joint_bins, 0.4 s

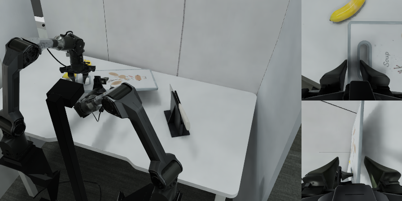R joints 72 127 -77 88 -61 31, 338 81 140, 94 7 -32, -31 -18 -93, 70. L joints -11 111 -80 7 60 -45, 383 245 98, 7 10 -99, 49 -87 -5, 35. Camera -589 -472 1029, 69 26 -67, 35 -94 0

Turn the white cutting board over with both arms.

128 128 128 128 128 128 179 128 128 129 129 127 127 0
